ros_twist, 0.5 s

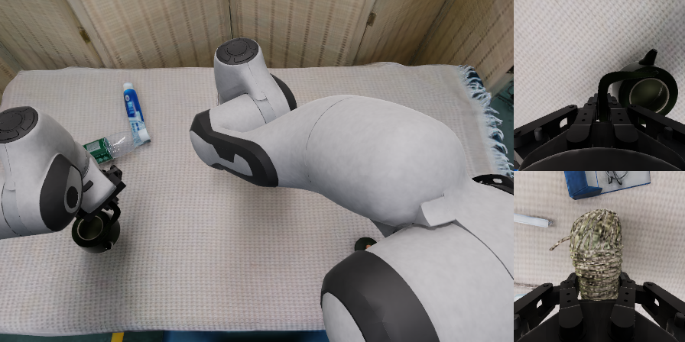R 589 34 97, 0 0 -100, -98 -19 1, 44. L 427 329 124, 0 0 -100, -80 60 0, 10. Camera 191 -23 852, 41 4 -91, 5 -100 -2

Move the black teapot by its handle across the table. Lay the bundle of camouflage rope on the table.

right_twist: {linear: {x: -0.039, y: -0.140, z: 0.001}, angular: {x: 0.00, y: 0.01, z: 0.23}}
right_gripper: {position: 0.004}
left_twist: {linear: {x: 0.011, y: -0.029, z: 0.000}, angular: {x: 0.00, y: 0.00, z: 0.00}}
left_gripper: {position: 0.000}
